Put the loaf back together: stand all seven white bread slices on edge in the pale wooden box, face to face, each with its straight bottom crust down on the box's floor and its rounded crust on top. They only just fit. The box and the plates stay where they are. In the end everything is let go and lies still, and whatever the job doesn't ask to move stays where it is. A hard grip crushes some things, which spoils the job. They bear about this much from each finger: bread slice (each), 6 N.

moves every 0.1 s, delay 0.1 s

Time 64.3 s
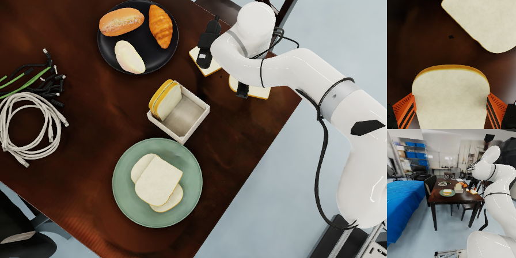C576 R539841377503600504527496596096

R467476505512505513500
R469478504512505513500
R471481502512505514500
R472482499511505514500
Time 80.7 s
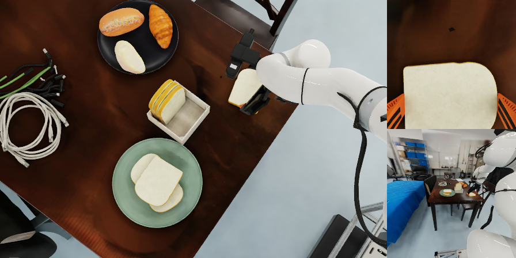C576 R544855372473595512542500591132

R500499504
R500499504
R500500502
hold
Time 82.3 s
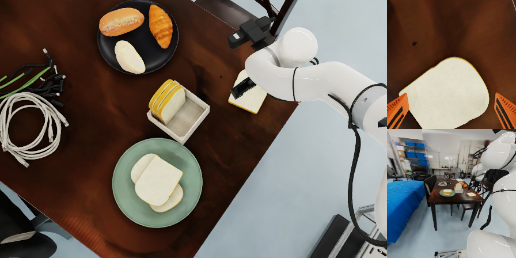C576 R545848374485598511585507552121

R500498500495517498500
R500498499495518498500
R500498498494518498500
R500499499494518498500
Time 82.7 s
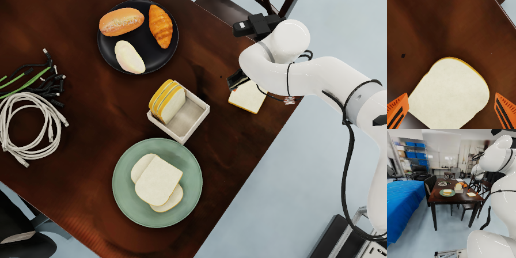C576 R545848375490599507596508526121

R500499500494518498500
R501499499494518498500
R501498500495518498500
R501498500495518497500
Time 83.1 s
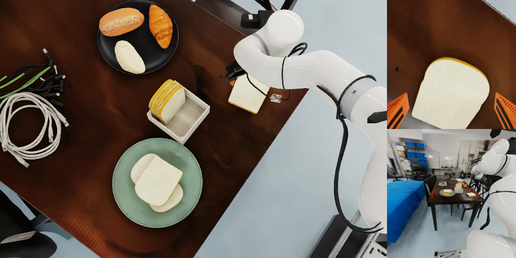C576 R545847375493600501600507497121

R502498500494517497500
R501499500494517498500
R501498501494519499500
R501498500494519498500
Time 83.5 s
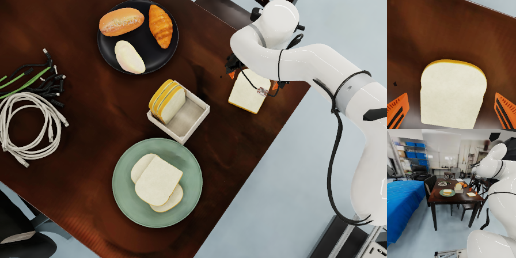C576 R546847376496600495595502470121

R501499500497510498500
hold
R501499498
R500499498
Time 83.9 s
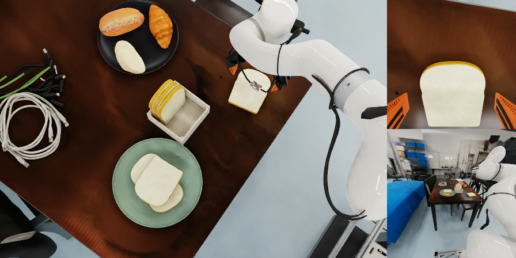C576 R546846376497600492591500458121

R500499498
R501499497
R500500498
hold
hold
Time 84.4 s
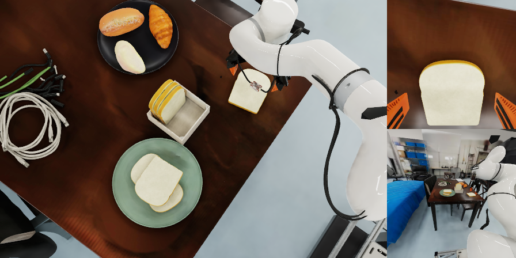C576 R546846376497600492591499458121

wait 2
R500509497500500500492
R500517495500499500492
R499519498500499501495
R498516501
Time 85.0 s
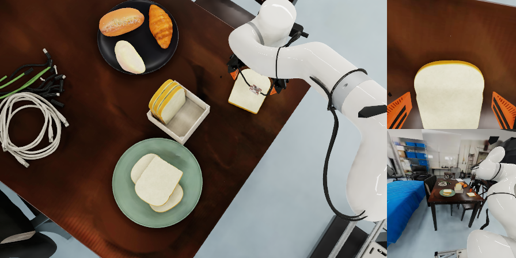C576 R546850374498600491591499459114

R499512503
R499509502
R499504503501500501481
R499502503501500501481
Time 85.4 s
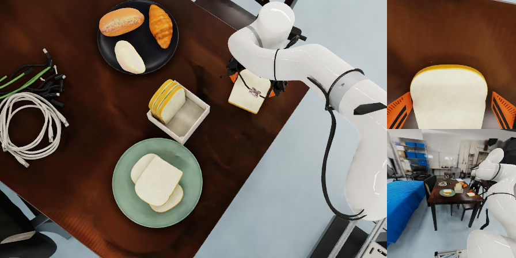C576 R546854374497600491592499460111

R499500503501501501488
R499500503
R499500503
R499500503
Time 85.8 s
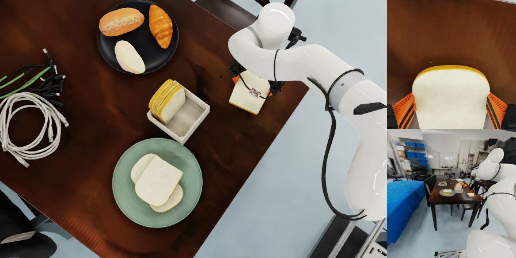C576 R546855374497600491591499459097

R499499503
R500494502
R500488501
R500476500
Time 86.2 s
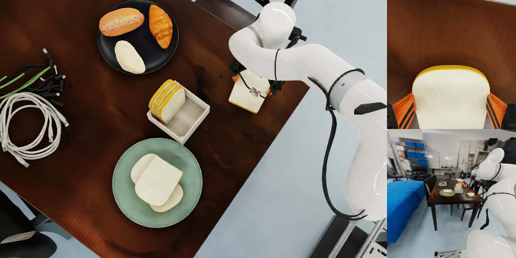C576 R546854375496600492591500459097

R501467499
R500477500
R500492500
R502500497
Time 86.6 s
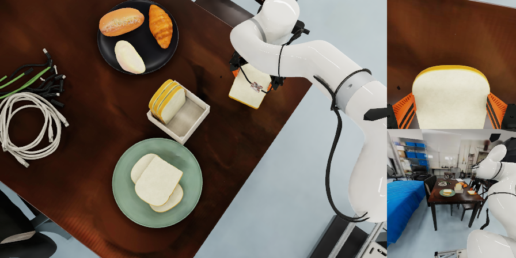C576 R545845375496600493591501459097

R502500497
R502500497
R502500498
hold
hold
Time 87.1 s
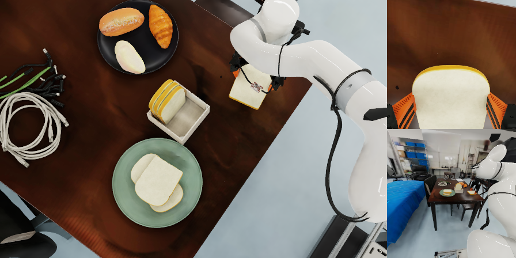C576 R546845375496600492591500459097

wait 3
R494493502503497501500
R487486505507494503500
R477478509512491506500
R475476510514490506500
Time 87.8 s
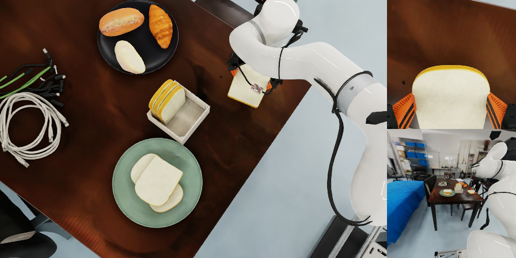C576 R543841376494600498593505465097

R474477509515489506500
R473480508515489506500
R475484507515489506500
R475487507515489506500
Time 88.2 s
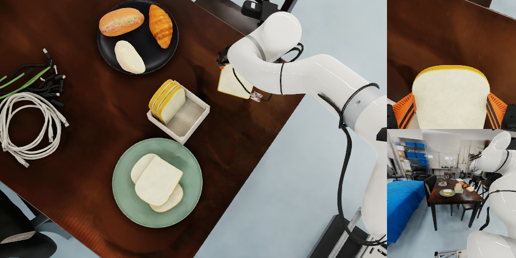C576 R533832380484597517597519482097

R476490505515489506500
R476491504515489505500
R479492502515489504500
R480492501515489505500
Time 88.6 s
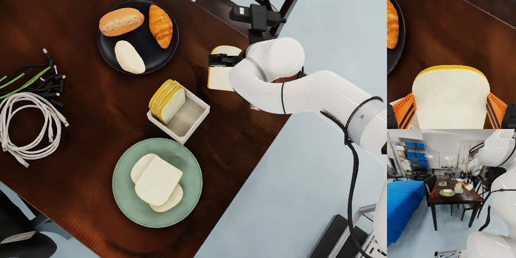C576 R523828384473590535596528503097

R483492497515489505500
R486491494515489504500
R487490490515489504500
R488489487515489504500
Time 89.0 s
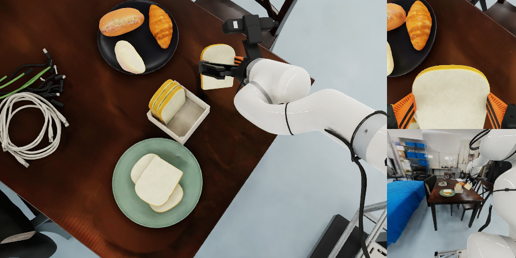C576 R516823383459577549591530528097

R488488482515490504500
R487487480515490504500
R485488476515489503500
R484488474515489504500
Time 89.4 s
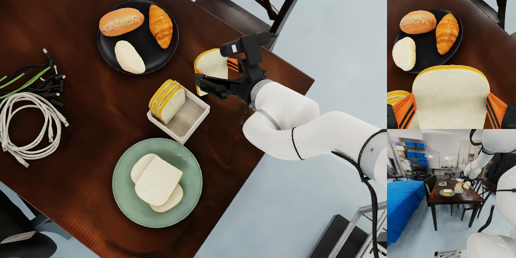C576 R511818377449564557585527546097

R482488472516490504500
R481490471516491503500
R478494470515491503500
R477496471515492504500
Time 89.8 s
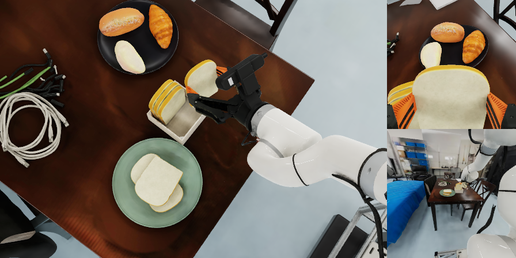C576 R503813366437547562576518563097

R484499480510495503500
R486503483508496502500
R484501485509495503500
R485505485508495503500
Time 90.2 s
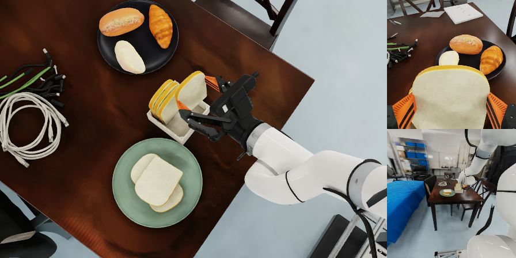C576 R496813358431535563570510571097

R488503489506496502500
R492502492503498501500
R493501496505498502500
R492502498506497503500
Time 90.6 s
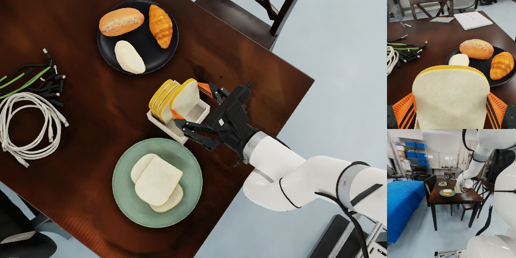C576 R492814355427528562566506575097

R493506497505497502500
R495502499504498502500
R495501499504499502500
R496501499504499502500
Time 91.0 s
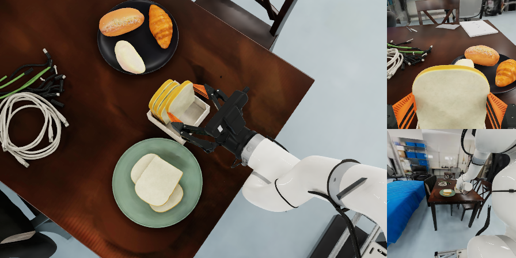C576 R489816354424523561563503578097

R495502498504498502500
R495502498504498501500
R497501499
R498497500
